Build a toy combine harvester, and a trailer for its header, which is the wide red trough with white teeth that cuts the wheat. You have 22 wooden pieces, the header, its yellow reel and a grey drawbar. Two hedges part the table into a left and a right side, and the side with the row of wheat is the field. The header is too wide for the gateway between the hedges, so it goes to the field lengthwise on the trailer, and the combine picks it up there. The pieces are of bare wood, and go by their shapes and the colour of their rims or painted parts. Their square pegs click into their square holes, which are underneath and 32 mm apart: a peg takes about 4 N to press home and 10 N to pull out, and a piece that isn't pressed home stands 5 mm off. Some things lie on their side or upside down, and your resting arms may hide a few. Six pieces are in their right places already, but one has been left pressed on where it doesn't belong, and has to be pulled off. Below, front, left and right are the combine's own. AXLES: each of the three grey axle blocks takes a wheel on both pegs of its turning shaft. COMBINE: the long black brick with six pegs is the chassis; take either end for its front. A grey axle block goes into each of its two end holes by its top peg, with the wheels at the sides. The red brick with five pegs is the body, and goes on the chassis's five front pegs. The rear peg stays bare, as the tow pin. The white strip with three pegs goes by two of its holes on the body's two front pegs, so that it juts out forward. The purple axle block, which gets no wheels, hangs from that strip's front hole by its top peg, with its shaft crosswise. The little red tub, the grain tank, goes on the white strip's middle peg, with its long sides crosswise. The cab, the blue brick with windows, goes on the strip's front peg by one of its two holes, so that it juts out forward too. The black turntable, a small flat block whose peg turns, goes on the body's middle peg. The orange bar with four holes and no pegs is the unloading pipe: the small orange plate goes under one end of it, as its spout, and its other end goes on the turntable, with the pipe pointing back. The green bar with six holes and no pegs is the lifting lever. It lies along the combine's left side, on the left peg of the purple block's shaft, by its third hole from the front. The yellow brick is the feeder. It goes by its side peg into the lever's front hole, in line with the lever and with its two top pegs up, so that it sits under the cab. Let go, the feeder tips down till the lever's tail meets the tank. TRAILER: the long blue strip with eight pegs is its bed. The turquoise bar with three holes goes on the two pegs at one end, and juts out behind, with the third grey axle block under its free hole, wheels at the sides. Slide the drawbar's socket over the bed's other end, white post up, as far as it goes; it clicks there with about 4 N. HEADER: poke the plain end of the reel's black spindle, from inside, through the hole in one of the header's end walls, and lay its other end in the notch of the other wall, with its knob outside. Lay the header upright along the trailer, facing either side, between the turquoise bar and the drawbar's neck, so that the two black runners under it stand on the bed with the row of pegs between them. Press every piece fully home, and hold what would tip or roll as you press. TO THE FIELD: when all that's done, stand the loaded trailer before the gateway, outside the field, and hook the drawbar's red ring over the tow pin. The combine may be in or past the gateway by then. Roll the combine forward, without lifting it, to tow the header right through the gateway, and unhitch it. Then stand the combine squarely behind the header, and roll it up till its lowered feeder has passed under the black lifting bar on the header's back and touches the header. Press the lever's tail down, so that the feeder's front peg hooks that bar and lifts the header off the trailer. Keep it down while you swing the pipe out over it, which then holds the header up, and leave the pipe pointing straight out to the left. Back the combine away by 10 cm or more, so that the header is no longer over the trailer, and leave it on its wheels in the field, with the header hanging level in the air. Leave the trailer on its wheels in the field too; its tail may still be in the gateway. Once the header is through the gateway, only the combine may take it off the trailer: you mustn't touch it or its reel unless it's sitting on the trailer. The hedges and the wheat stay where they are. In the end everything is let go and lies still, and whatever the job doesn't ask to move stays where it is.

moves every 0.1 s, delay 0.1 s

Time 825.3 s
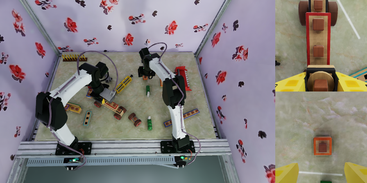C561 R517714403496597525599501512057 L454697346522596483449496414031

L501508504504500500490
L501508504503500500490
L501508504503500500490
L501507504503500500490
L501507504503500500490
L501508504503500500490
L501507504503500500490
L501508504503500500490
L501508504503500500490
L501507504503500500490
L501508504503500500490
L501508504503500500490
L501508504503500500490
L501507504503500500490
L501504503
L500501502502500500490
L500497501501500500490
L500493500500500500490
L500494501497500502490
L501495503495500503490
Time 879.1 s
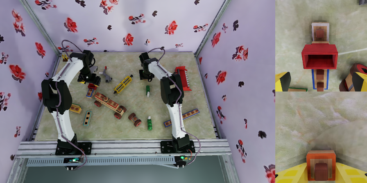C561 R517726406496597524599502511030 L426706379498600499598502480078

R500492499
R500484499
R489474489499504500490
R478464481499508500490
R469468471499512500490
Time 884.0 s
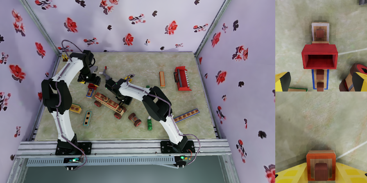C561 R484726359513597518588497453030 L426706379498600499598502480078

R496495496505500502490
R496498496505500502490
R496500496504500502490
R497501496503500502490
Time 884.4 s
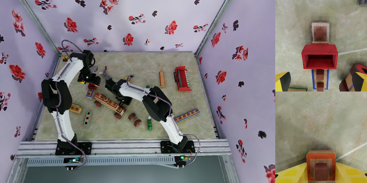C561 R484726359513597519588497453030 L426706379498600499598502480078

R497501495503500502490
R497501495503500502490
R497501495503500502490
R497501495
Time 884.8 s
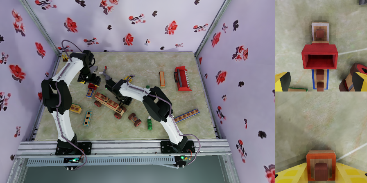C561 R484726359513597520588498453030 L426706379498600499598502480078

R497501495
R497501495
R497501495
R497501495
R497501495
R497501495
R497501495
R497501495
R497501495
R498500497501500501490
R500499499500500500490
R500499499500500500518
R498499499500500500518
R497499498500499500515
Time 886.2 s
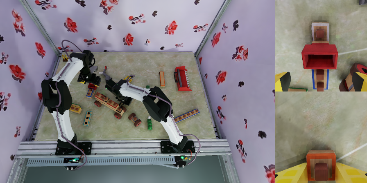C561 R484726359513597519588498453039 L426706379498600499598502480078

R497497499
R498496499
R498496499
R497488497
R496480495
R496471493
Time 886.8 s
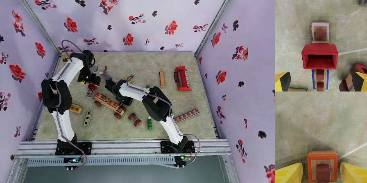C561 R483727359512597519588498453047 L426706379498600499598502480078

R499464491
R508460501499498500500
R516457513499495500500
R524461523498493500511
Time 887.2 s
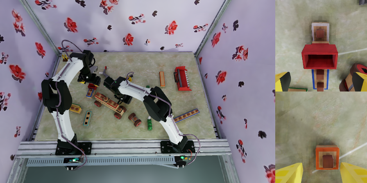C561 R482720360512597519589498454047 L426706379498600499598502480078

R531466532499492500511
R533473531499492500506
R531478528498490500500
R528480526499489501500
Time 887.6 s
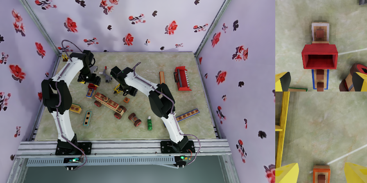C561 R490715371511598518591498459057 L426706379498600499598502480078

R527482526499489501500
R530486526499489501500
R531487526500488501500
R530490525500489501500
